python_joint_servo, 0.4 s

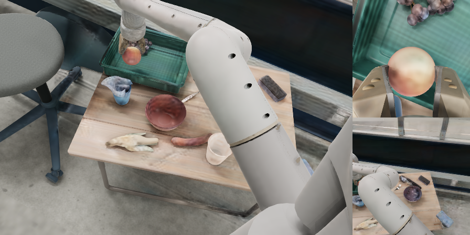R joints 44 65 31 30 -31 81 40, 718 390 106, 9 5 -99, 36 -93 -2, 69. Camera -64 182 859, 57 -1 -82, 16 -98 12
arm.servo_j([0.767, 1.141, 0.541, 0.521, -0.541, 1.406, 0.702])
arm.gripper.move(0.069)

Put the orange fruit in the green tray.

arm.servo_j([0.774, 1.206, 0.524, 0.520, -0.547, 1.347, 0.702])
arm.gripper.move(0.029)
